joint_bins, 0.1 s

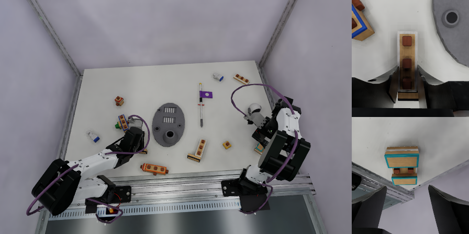R joints -31 82 56 -63 0 -77, 178 -452 80, 1 -1 -100, 72 -70 1, 84. L joints -39 69 21 1 -20 -20, 243 175 23, 72 -13 -69, -17 -99 0, 31. Camera -179 4 974, 50 -2 -86, -6 -100 -1

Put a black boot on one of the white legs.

128 128 128 128 128 128 226 128 128 128 128 128 128 0
